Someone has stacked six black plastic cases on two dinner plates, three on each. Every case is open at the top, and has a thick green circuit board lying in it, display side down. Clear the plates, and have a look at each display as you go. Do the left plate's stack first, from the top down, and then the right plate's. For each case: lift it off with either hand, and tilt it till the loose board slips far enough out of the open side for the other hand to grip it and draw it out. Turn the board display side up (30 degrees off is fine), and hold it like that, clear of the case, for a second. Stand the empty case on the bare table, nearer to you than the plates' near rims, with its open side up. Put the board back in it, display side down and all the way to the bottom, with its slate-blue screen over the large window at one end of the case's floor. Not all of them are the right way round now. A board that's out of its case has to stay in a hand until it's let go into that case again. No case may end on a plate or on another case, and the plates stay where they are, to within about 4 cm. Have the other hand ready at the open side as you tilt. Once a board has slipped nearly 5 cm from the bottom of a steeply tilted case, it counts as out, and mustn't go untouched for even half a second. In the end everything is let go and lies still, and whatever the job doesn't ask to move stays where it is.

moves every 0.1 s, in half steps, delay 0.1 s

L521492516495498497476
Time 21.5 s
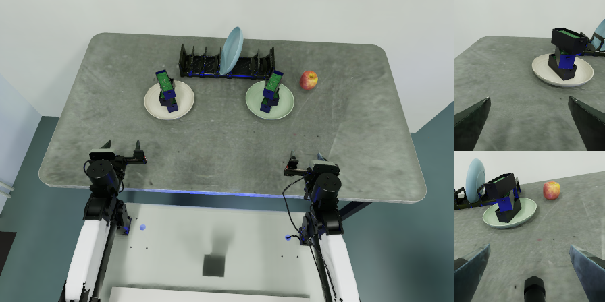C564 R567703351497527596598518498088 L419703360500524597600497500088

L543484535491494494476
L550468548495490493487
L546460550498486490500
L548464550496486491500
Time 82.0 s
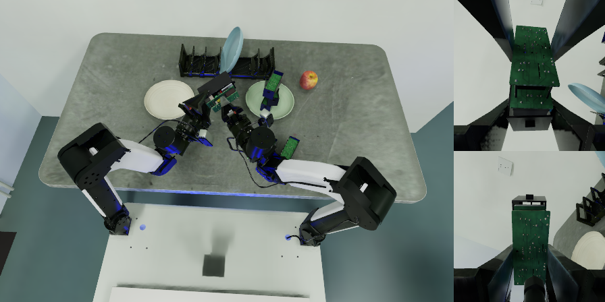C564 R501667372452492587527593523034 L490666381552470580530594516040

R521448461515496514490 L500504502
R518422466522494520490 L515524493483506497490
R516416464522492522490 L527538483470510489490
R513414463524490522490 L534548475463512485490
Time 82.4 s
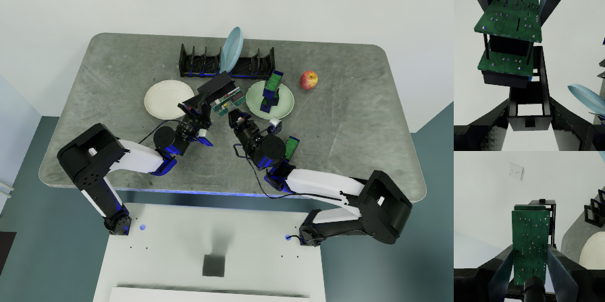C564 R505660366452484586521593529034 L491667380552471580533594511040

R515418463524488522490 L532552476460512483490
R517420462524488522490 L528552476460510483490
R521420459526490521490 L528550476460510483490
R523422459526490521490 L528552476460508483490
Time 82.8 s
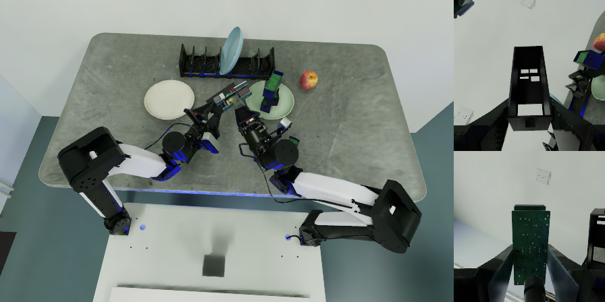C564 R508647360451467581507591542034 L497674376556484582544589487040

R524424455526490520490 L528552476458506483490
R526424452526490520490 L527550479458504483490
R527426450528490517490 L527550479460504483490
R527432450528490517490 L525550479460502483490
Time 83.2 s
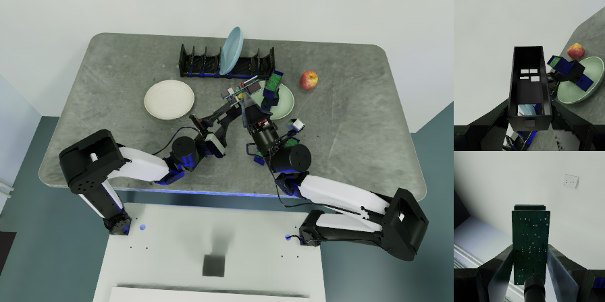C564 R512634353453451573495584554034 L502683372557498582553577465040

R529434448528490517490 L525550479460500483490
R533438447528490517490 L523552481459498485490
R534438445527490515490 L523554481459498485490
R536440442527492515490 L521554482459496485490
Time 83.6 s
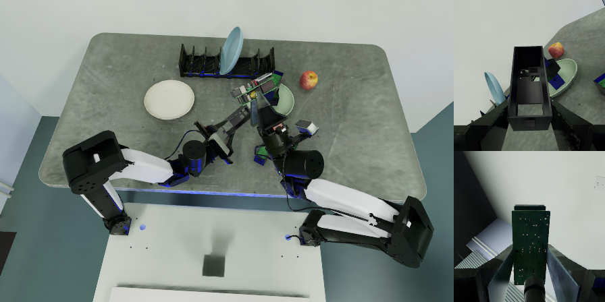C564 R518623346456436563483574565034 L506691368558512581561560448040

R536444442527492515490 L521554480459494485490
R536448440529492515490 L517554483461492485490
R537450438529492513490 L517554483461490485490
R539454438529494513490 L515554483461488485490
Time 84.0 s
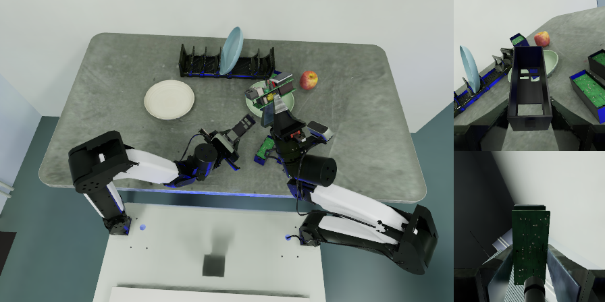C564 R525614337462423551474562574034 L510700365556525579568539439040

R541456437529494513490 L513554483461488485490
R539462436529496513490 L510556486461484487490
R541464435529496511490 L510556488461482489490
R541468435527496511490 L508556488463482489490
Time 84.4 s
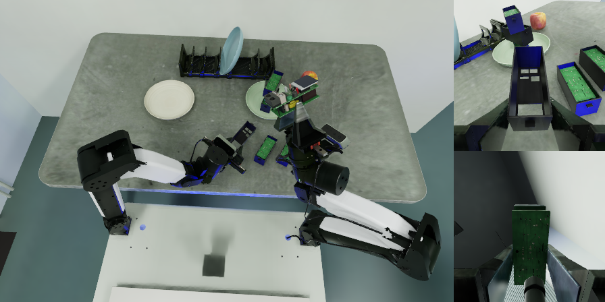C564 R533606326469413537467547582034 L513709363552539576577517438040

R536474440524496510490 L504554489468482490490
R524482455519496505490 L502540491477486494490
R508494476512498500490 L501536494487492498490
R498500488506498497490 L499536496494496501490
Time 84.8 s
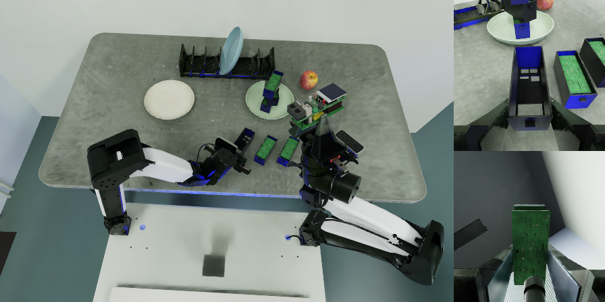C564 R540601318476406525462533587034 L514717361548549573583501445040

R495502493 L499536496
R495500493 L499526496
R495500495 L499522496
R495500495 L500522498
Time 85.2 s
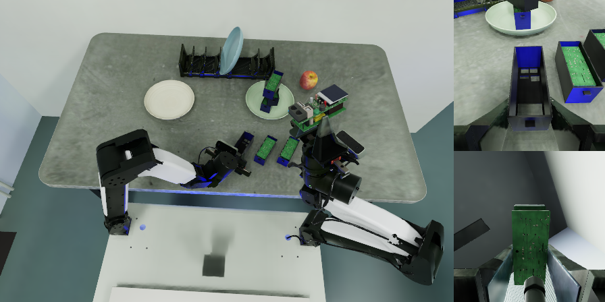C564 R540601317476406524462532587034 L514722361547550573584499446040

R495500497 L500522498500500502490
L497516496
L497514496
L498516498
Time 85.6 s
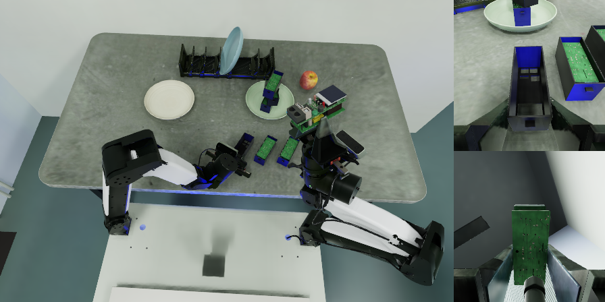C564 R539601317474406523462532587034 L514725361547550573584499446040

L498518498
L495516497
L495512497
L496510499
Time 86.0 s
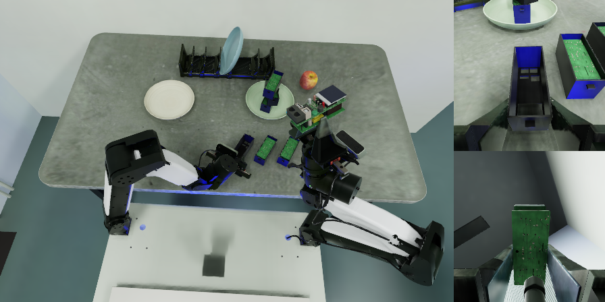C564 R539601317474406523462532587034 L514727361547550573584499446040

L498508498
L498508498
L496506499
L496506499
L498506498
L498504498
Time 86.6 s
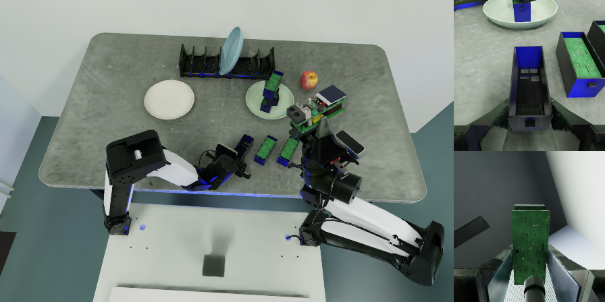C564 R539601317474406523462532587034 L514727361547550573584499446040

hold
hold
hold
hold
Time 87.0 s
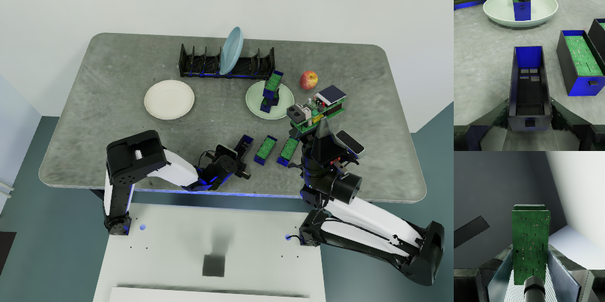C564 R539601317474406523462532587034 L514728361547550573584500446040

R500500500512544490490 L500500500500500500519
R500500500525588479490 L500500500500500500519
R500500500531616472490 L500500500500500500517
R502500498533624469490
R502500500533624469490 L494474491
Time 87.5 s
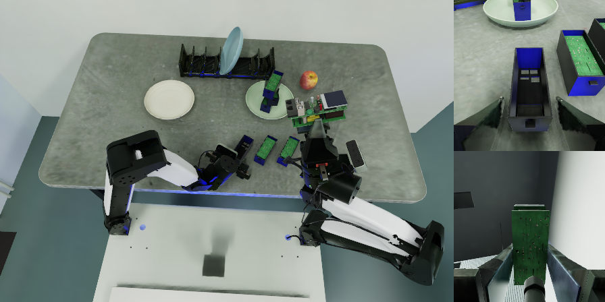C564 R539601316474406523514520597034 L514728361547550573584500446058

R500502502533626469490 L488448482
R499502504533626469490 L486434482497496493500
R499502504533626469490 L485440486493492485500
R501502504531626472490 L474444491491486475500
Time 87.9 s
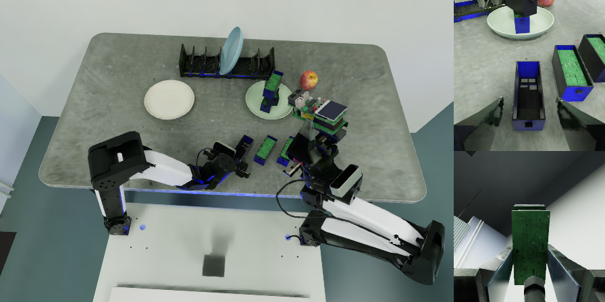C564 R539601315474406523580492560034 L512717358548548573584497447059

R503500504531626472490 L466442494490482469500
R496522523515586471490 L459442498490482467500
R490544543495548472490 L453446499492484467500
R480560555483526473490 L447450498493486471500
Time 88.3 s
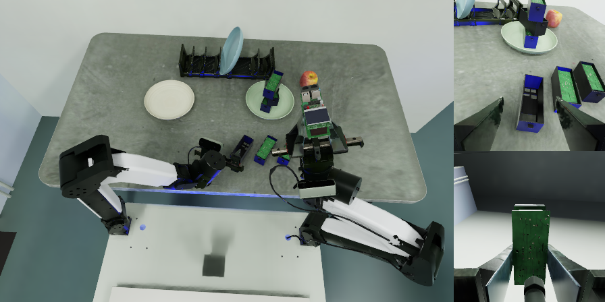C564 R538603316471408525595470499034 L506706357549543576587479455059

R478560557481520473490 L447450498493486473500
R482560556480518471490 L445452498493488473500
R484560554481518473490 L441458499493488475500
R483562552481516473490 L441458499495490474500
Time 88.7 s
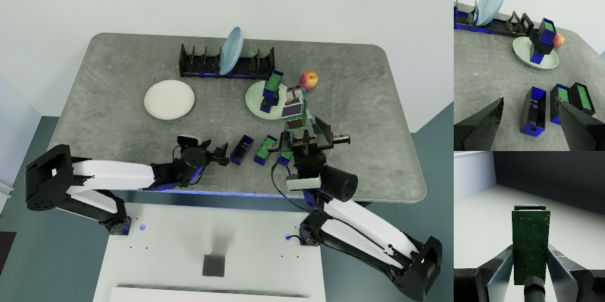C564 R533614326458418539587451490034 L495696356550536579585462463059

R483562552480516471490 L442460497496492476500
R485560550482516471490 L442460497496492476500
R485562550482516469490 L442462497496494476500
R486562547484518468490 L442464497496494476500
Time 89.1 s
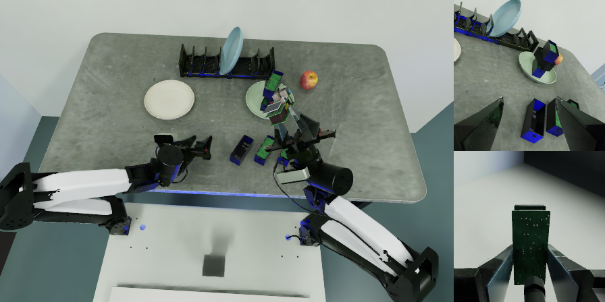C564 R529626335447433552573433489034 L483687356550529582580448469059

R488560547484518468490 L440466497496494476500
R488560547484516466490 L440466497496494476500
R488560545484516466490 L441466499498494476500
R490556543485514466490 L441466499497494474500
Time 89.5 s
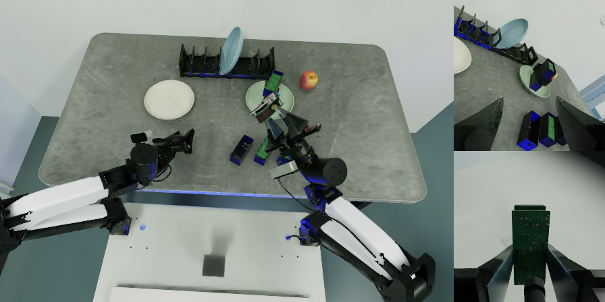C564 R526639344438454564554416493034 L471680356549521584572436474059

R492552542487514466490 L439468499499496474500
R491550540487514464490 L449474499499496474500
R491548538487512464490 L460480501499498474500
R493548538487510464490 L470484504500498476500
